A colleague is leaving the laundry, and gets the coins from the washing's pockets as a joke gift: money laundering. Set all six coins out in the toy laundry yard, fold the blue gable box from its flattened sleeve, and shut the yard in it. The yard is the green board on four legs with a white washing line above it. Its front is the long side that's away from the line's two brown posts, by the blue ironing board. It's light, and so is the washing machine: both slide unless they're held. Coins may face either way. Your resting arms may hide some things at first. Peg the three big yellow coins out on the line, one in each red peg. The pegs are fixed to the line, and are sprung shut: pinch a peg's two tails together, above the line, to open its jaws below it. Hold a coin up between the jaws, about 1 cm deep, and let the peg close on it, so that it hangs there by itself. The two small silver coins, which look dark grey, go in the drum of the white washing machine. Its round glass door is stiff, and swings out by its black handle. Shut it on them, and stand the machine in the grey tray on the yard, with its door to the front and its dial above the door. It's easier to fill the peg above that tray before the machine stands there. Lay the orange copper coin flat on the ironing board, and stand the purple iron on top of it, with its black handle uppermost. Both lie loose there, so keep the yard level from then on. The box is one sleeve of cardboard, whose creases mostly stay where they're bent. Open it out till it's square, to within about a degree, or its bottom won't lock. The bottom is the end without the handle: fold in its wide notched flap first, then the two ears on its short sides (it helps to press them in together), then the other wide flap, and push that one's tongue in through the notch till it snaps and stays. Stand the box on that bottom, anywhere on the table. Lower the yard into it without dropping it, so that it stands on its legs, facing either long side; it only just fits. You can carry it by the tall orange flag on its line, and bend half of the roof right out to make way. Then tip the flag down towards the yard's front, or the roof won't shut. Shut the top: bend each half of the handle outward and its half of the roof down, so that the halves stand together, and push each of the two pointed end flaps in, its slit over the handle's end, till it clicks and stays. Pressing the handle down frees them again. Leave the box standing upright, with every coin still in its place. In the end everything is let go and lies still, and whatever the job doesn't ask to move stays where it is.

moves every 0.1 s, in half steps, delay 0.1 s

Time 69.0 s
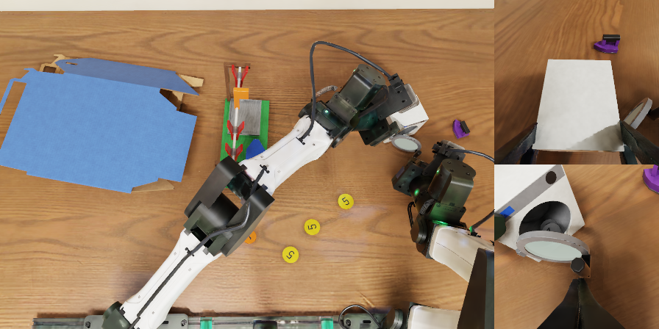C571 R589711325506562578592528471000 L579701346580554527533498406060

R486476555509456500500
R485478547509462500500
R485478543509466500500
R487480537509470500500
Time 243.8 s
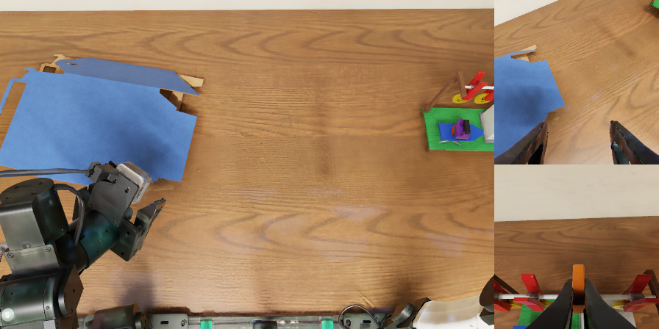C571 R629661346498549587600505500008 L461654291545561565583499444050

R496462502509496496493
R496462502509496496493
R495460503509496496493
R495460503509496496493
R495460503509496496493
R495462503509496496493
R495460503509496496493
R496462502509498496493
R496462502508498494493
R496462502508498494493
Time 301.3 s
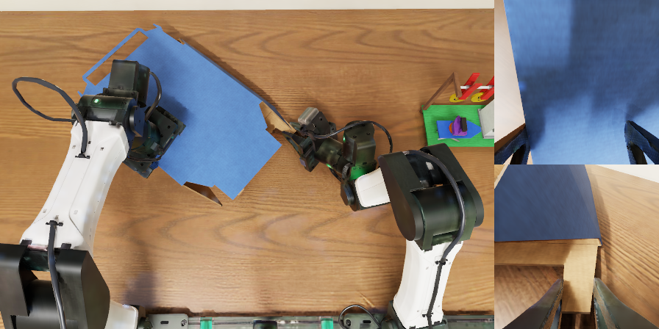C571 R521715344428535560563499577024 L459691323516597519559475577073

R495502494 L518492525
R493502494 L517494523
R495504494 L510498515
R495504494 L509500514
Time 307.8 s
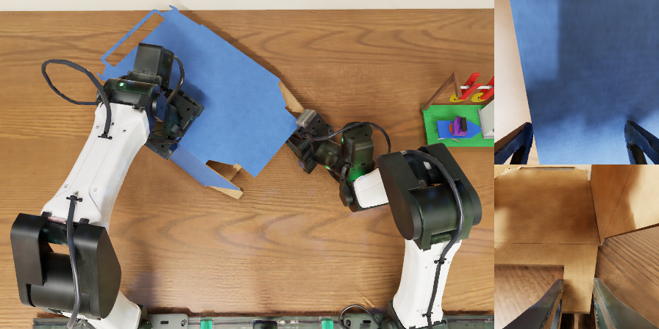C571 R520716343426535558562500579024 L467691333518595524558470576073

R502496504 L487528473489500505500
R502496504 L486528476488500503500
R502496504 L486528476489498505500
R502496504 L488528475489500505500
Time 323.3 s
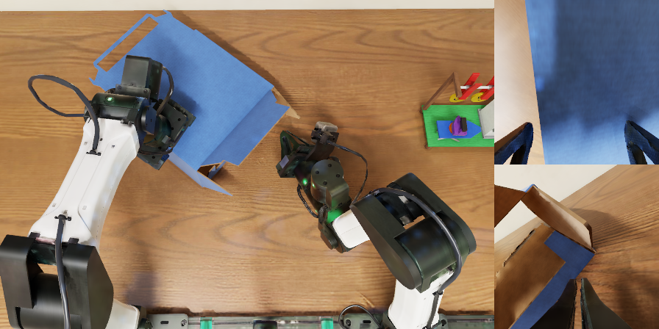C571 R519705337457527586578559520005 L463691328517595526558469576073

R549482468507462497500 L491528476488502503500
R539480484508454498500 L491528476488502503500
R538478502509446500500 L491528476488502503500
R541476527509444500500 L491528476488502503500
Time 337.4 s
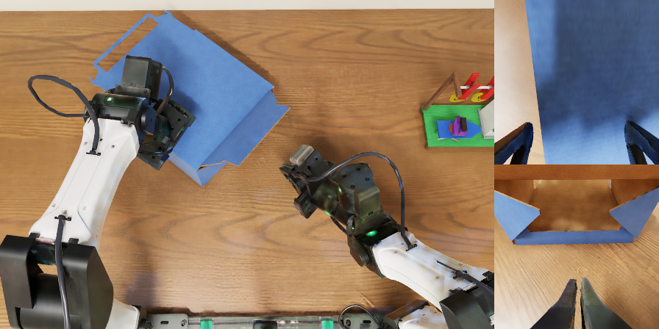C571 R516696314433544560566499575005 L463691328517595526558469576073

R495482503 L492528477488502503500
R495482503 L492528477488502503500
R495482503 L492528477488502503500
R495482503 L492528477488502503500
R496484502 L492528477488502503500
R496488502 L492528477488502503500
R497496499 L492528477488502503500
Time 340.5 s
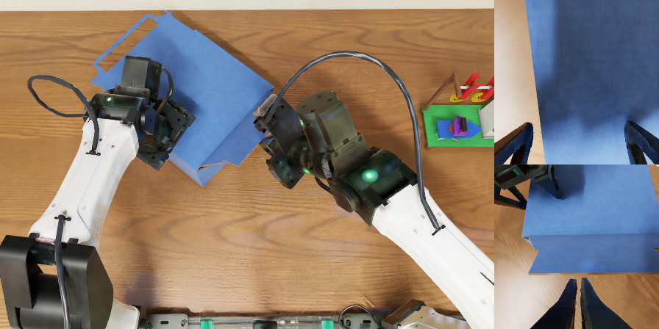C571 R504667317445572542564504577005 L463691328517595525558469576073

R469564528491506480500 L488536470485502505500
R494566512496506486500 L488536470485502505500
R512560497501504493500 L488538470485502505500
R525568484504504498500 L488536470485502505500
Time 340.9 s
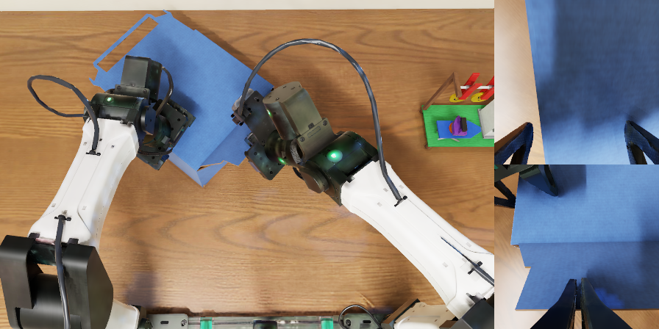C571 R499674320450576540565503576005 L463691328517595525558469576073

R535578475504502498500 L488536470485502505500
R530576479506502504500 L488536470485502505500
R526578481510502506500 L488536470485502505500
R522586485509502509500 L488536470485502505500
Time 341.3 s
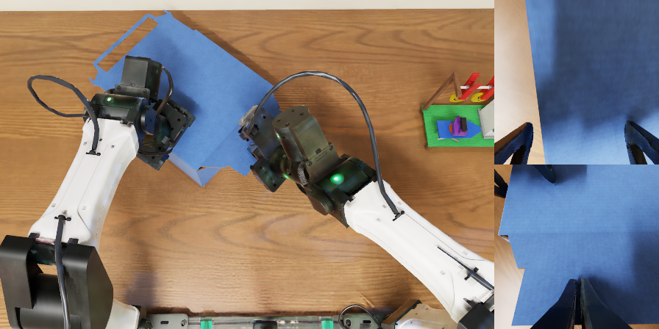C571 R500682319445570546565500576005 L463691328517595525558469576073

R516590488507502510500 L488536470485502505500
R510590493505502511500 L488536470485502505500
R505596496503502512500 L488536470485502505500
R501606497500502509500 L488536470485502505500
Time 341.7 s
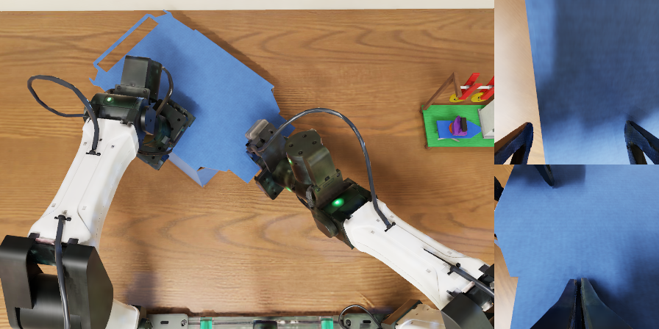C571 R499688320437555555565498576005 L463691328517595525558469576073

R499608498499502507500 L488536470485502505500
R495596503499502507500 L488536470485502505500
R492588502498502505500 L488536470485502505500
R490582502497502504500 L488536470485502505500
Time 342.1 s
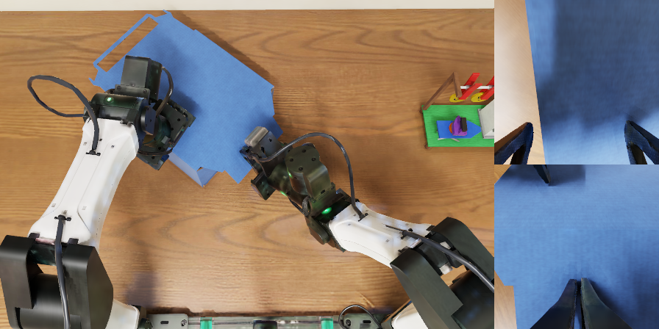C571 R496696324431541560565498576005 L463691328517595525558469576073

R492578506497502504500 L488536470485502505500
R492572506496502502500 L488536470485502505500
R487566506496502500500 L488536470485502505500
R484554508496502500500 L488536470485502505500
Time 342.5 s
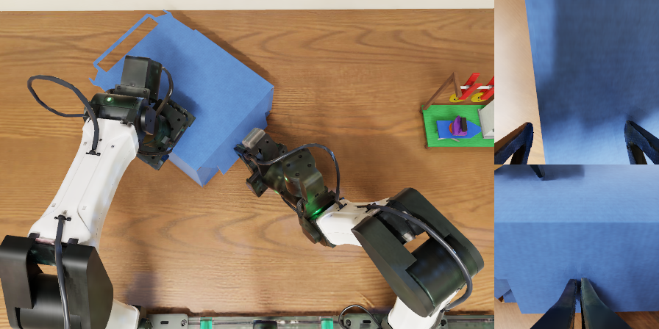C571 R493702327429533562565499576005 L463691328517595525558469576073

R477538513498502501500 L488536470485502505500
R474528515501502502500 L488536470485502505500
R472526516 L488536470485502505500
R472524516500502500500 L488536470485502505500
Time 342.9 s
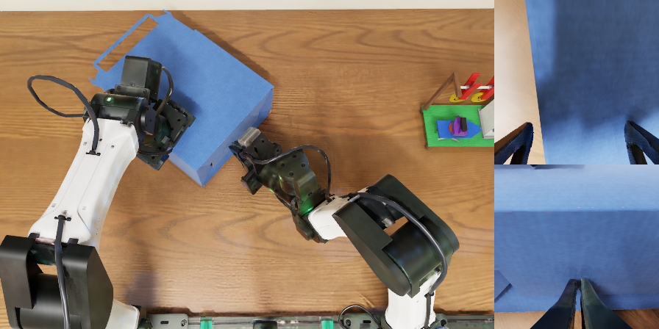C571 R490705329428531562565500576005 L463691328517595525558469576073

R471520518 L491536471485502505500
R477516513 L491536471484502503500
R477514513 L493536472484504503500
R477512513 L495538471484504503500
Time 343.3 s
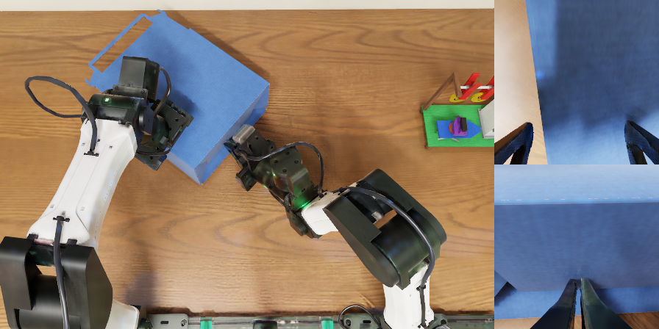C571 R487706331428530562565500576005 L462691328517595526557470576073

R476512514500502500500 L496538473484504503500
R476512514 L496538473484504503500
R477514511 L496536473484504503500
R477514513 L496538473484504503500
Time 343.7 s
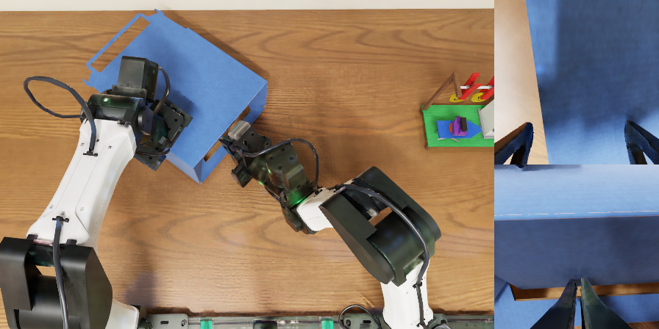C571 R485705333427529562565501576005 L462691328516595526557470576073

R482514509 L496536473484504503500
R486516504 L496536473484504503500
R488516503 L496538473484504503500
R488514503 L496536473484504503500
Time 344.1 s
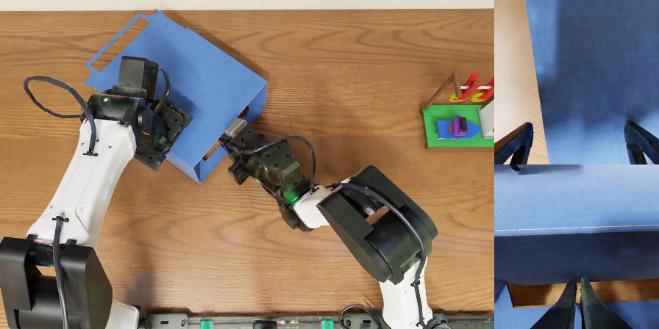C571 R483705334427529562565501576005 L462691328516595526557470576073

R490514502 L496536473484504503500
R490514502 L496538473484504503500
R490512502 L496536473484504503500
R490512502 L496536473484504503500
R490512502 L496536473484504503500
R490514502 L496536473484504503500
R490514502 L496536473484504503500
R492512502 L496536473484504503500
R494510501 L496538473484504503500
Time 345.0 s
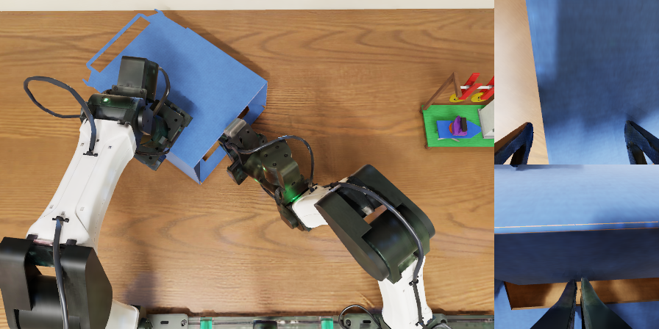C571 R483706335428529562565501576005 L462691328516595526557470576073

R494508501 L496536473484504503500
R494508501 L496536473484504503500
R494508501 L496536473484504503500
R494508501 L496538473484504503500
R494508501 L496538473484504503500
R494508501 L494536474484504503500
R496506500 L494536474484504503500
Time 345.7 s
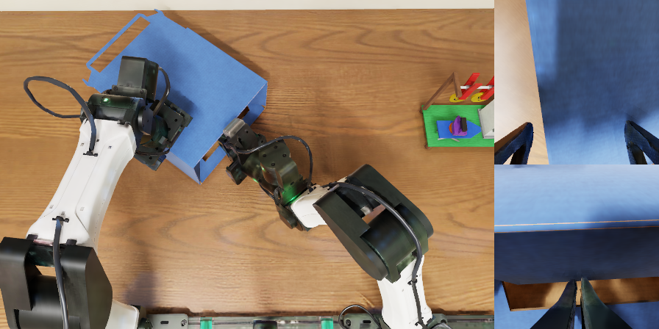C571 R482707335428530563566500575005 L462691328516595526557470576073

L496538473484504503500
L496536473484504503500
L496536473484504503500
R514498487 L496536473484504503500
R530496475 L496536473484504503500
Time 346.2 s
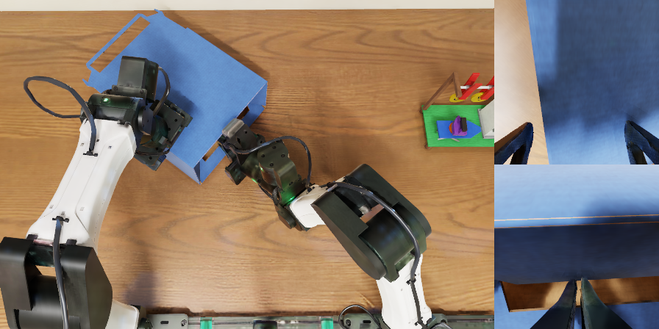C571 R482707335428530563566500575005 L462691328516595526557470576073

R545494463499500498500 L496536473484504503500
R557490457498500496500 L496536473484504503500
R561480460 L496536473484504503500
R561478460499498498500 L496536473484504503500
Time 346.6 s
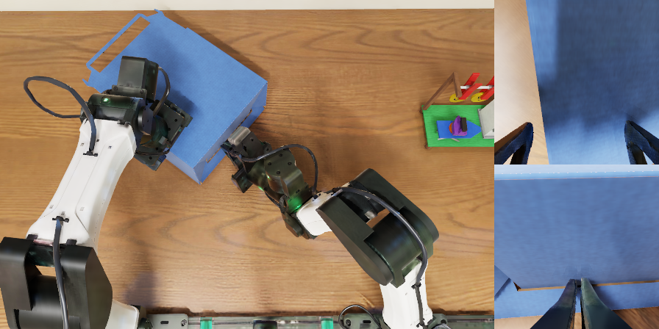C571 R486708330429531563566501575005 L462691328516595526557470576073

R573478459497500495500 L496536473484504503500
R581476457495502494500 L496536473484504503500
R583472456493502490500 L496536473484504503500
R577474461495500489500 L496536473484504503500
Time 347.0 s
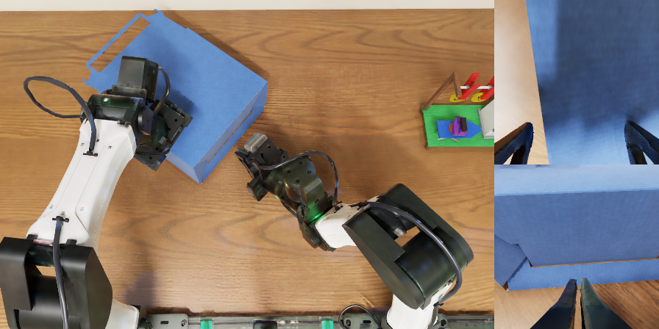C571 R495703325430534562567502574005 L462691328516595526557470576073

R568476466496500491500 L496536473484504503500
R550490474499500494500 L496536473484504503500
R544498472497500493500 L496538473484504503500
R546506471494500492500 L496536473484504503500
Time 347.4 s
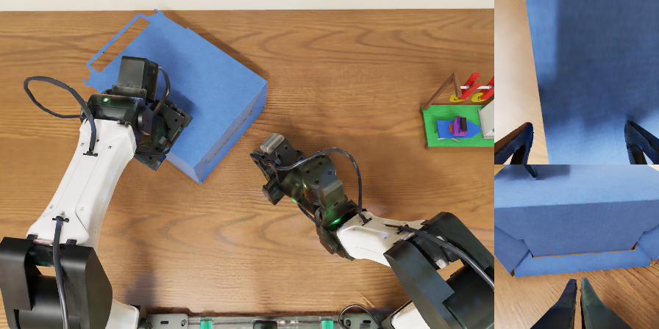C571 R502697322431536563568501574005 L462691328516595526557470576073

R547500473497500493500 L494536474484504503500
R543500478 L494536474484504503500
R540506477497498493500 L496536473484504503500
R539512475495498494500 L496536473484504503500
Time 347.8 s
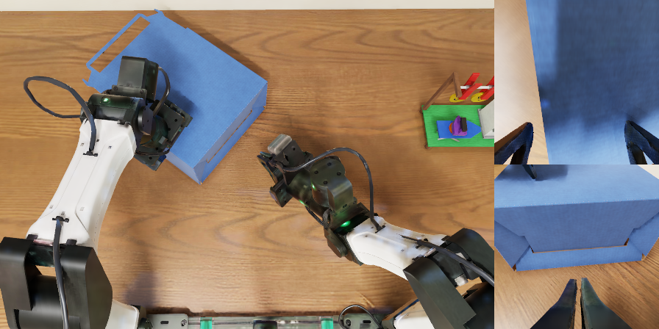C571 R505695320432538563568501573005 L462691328516595525557470576073

R537508476497500493500 L496538473484504503500
R535508477497500493500 L496536473484504503500
R534512477497500495500 L496536473484504503500
R529514482 L496536473484504503500
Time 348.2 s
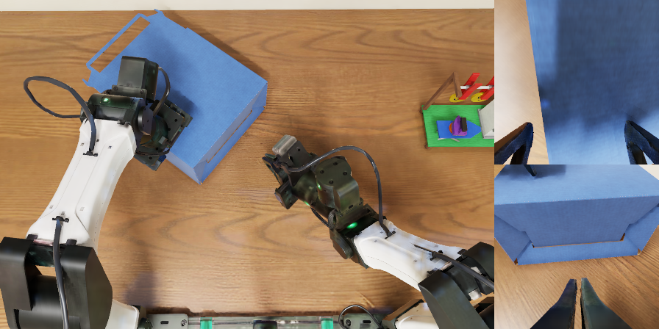C571 R508694319433540562568501573005 L462691328516595525557470576073

R526520481496498495500 L496536473484504503500
R525518482497498495500 L496536473484504503500
R523518483 L496538473484504503500
R523518483 L496536473484504503500
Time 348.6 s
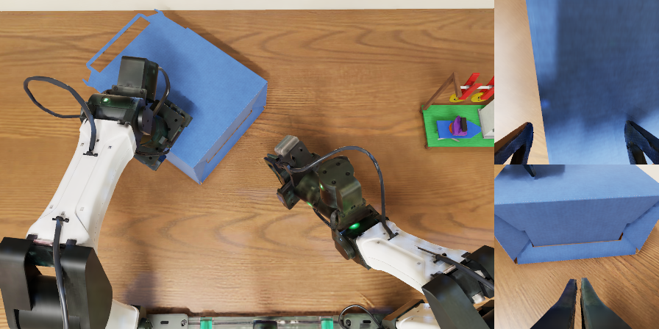C571 R508693319433540562568501573005 L462691328516595525557470576073

R523518483 L496536473484504503500
R523518483 L496536473484504503500
R523518483 L496536473484504503500
R523518483 L496536473484504503500
R523518483 L496536473484504503500
R516514488 L496536473484504503500
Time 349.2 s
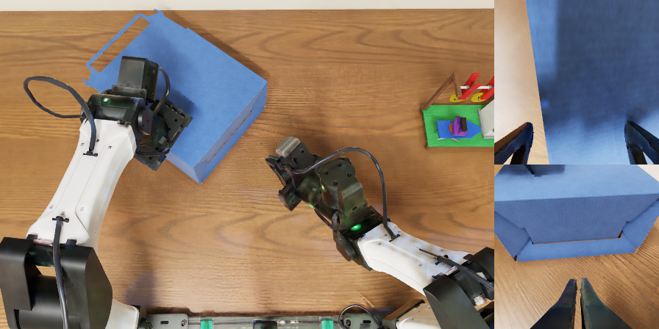C571 R510694318433541562568500573005 L462691328516595525557470576073

R510510493 L494536474484504503500
R505506496 L494536474484504503500
R505504496 L496536473484504503500
R503504496 L497536475484504503500
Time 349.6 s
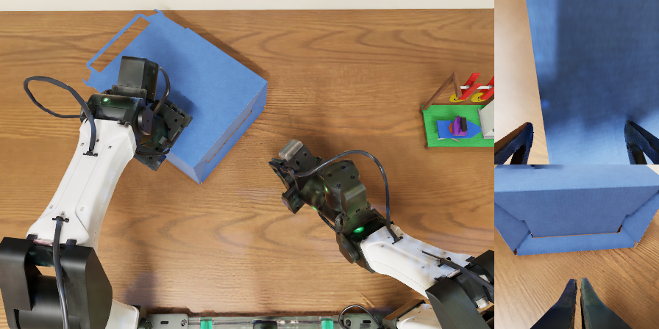C571 R511695317433542562568500573005 L462691328516595525557470576073

R504504498 L496536473484504503500
R504504498 L496536473484504503500
R503504496 L496536473484504503500
R504504498 L496536473484504503500
R504504498 L496536473484504503500
R504504498 L496536473484504503500
R504504498 L496538473484504503500
R504504498 L496536473484504503500
R503504496 L496536473484504503500
R503504496 L496536473484504503500
L496538473484504503500
L494538474484504503500
L494536474484504503500
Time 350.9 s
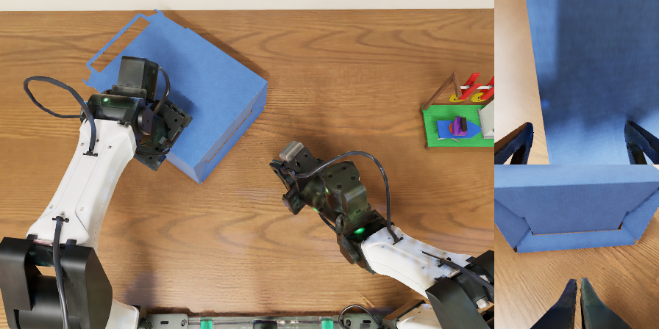C571 R511696316433542561568500573005 L462691328516595525557470576073

L496536473484504503500
R513456494497506499537 L492508473488502503500
R524414486494512496537 L487480473492502502500
R547372497502520499518 L476452478501502497500
R562354519512528503500 L467424496514502493500
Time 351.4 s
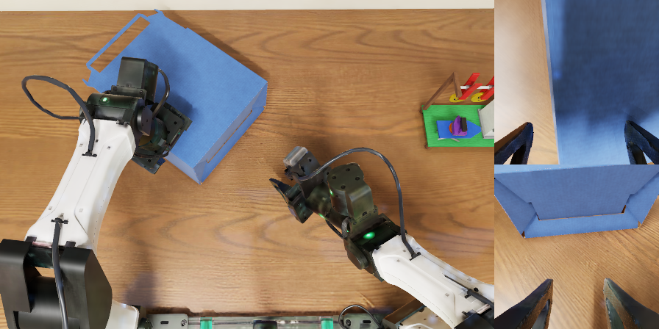C571 R515693311436551558569503573041 L461691324516596521557474578073

R577390528511530504500 L456420519529502486500
R582426528508530503500 L456420534540504481500
R581448526506528504500 L460428537542506476500
R580452524506526504500 L465442528536508474500
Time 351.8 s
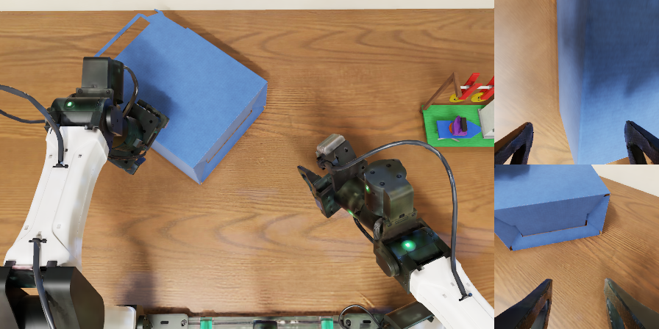C571 R528679312446549568579501562041 L452684325519594529554466577073

R579452522505522502500 L466452521534510473500
R576452519505520502500 L468458517532512474500
R573446519508516503500 L469456519535512475500
R572446517510516502500 L469452519536512474500
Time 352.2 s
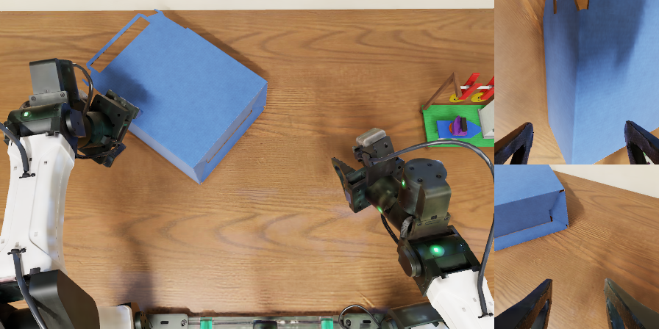C571 R544676314458550576588502548041 L442680329528586542548450572073

R571446515509514500500 L471452518536512474500
R571448515507514501500 L472456520536514474500
R572448517509514500500 L475462521536514474500
R572448517509514500500 L475470521535514472500
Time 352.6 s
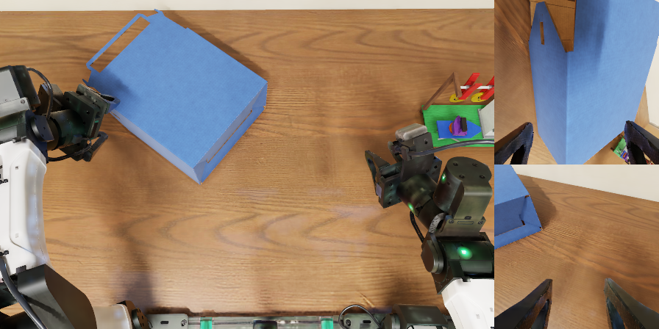C571 R559671316468549581593502536041 L434675333536575555542434563073

R544456513506506499500 L490480511525512477500
R544456513506506499500 L490486511525512477500
R555458514506510499500 L484486518529510477500
R574456516504516498500 L472488520531510476500
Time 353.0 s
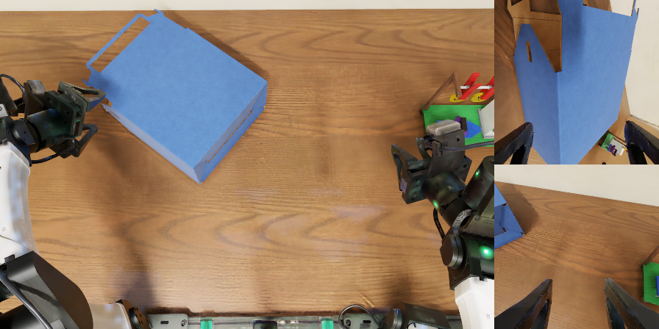C571 R569667316475548584596501528041 L429674336543564563537423553073

R577458519504514498500 L473496517529510473500
R578460520504514498500 L474498519532510474500
R578462520504512498500 L475500518533510471500
R577464523504510498500 L479502517530510470500
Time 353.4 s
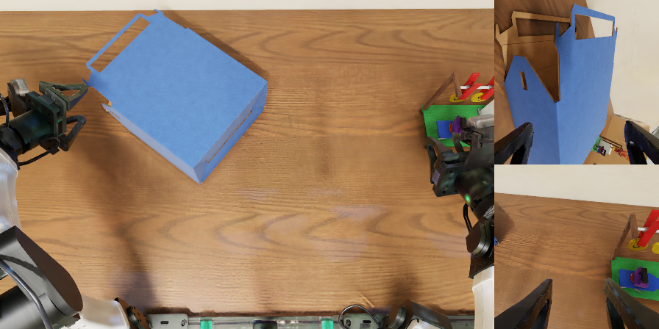C571 R583664318485548586599502516041 L421676341548551572530414541073

R579462527505510497500 L480504514529510468500
R580466529506508499500 L480506514527510467500
R580470533506506499500 L478508510525510464500
R580472537505504497500 L478510510525510464500
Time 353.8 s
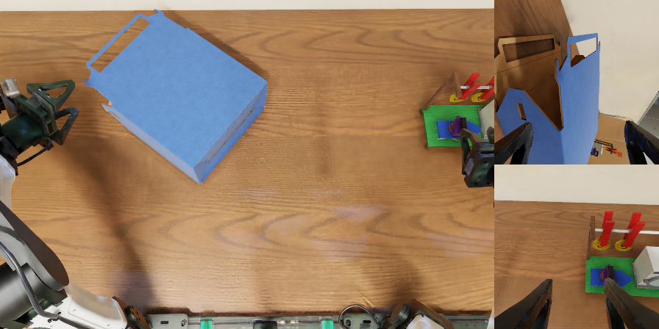C571 R598662320493548587600502507041 L414680346553533578523406524073

R580470542505504497500 L478512506521510461500
R580472544507502497500 L484518508514512460500
R581474546507502497500 L487524510509512458500
R574478545507500497500 L490528511504512458500
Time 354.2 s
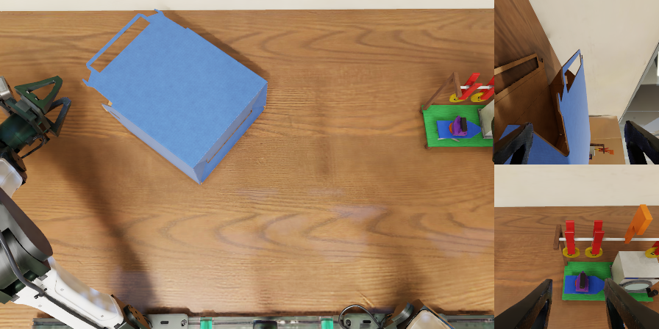C571 R611660325497548588600503502041 L408682352556512582517402503073

R553480537506498495500 L496528502492512460500
R544480532506498495500 L502526504482510462500
R543480530505498496500 L502508510487508477500
R546480531505498497500 L503496516496506491500
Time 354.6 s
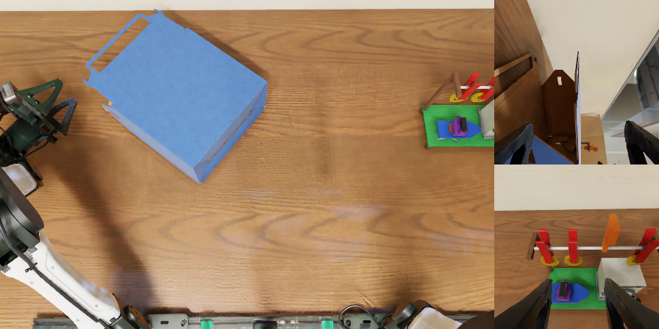C571 R620660329498547588600503501041 L407688354558502581501400502073

R540484528 L505490520501506497500
R532486525 L503490521504506500500
R526486523505498497500 L505490520505506502500
R524486522 L504490518505504502500
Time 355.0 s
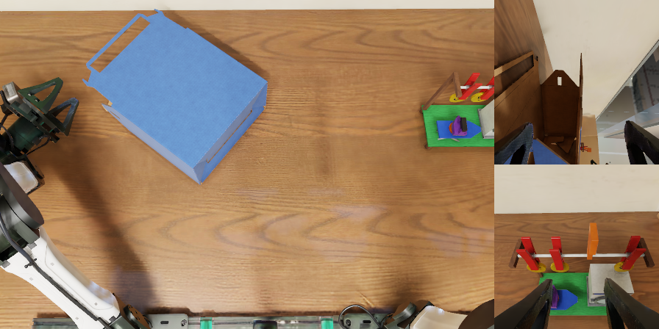C571 R625660332498547588600503501041 L407690355559502581497400505073

R523486520 L504488518506504504500
R525486521 L502488519506504504500
R527486520503500496500 L502488519506504504500
R522486518 L501486515506502504500
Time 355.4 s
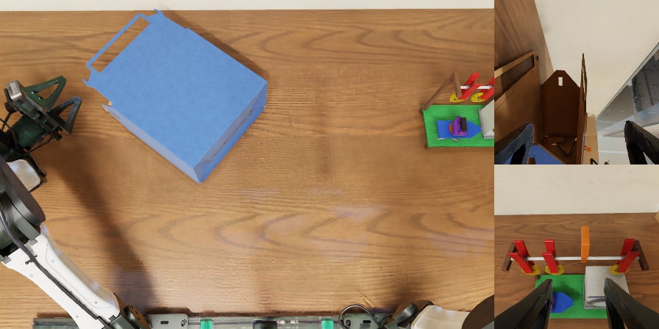C571 R628659333498547588600503501041 L408691357560502580496400505073

R514488516 L501484511506502504500
R512490512 L501482511507502506500
R510492513 L500482509507504506500
R510492513 L500482509507504506500
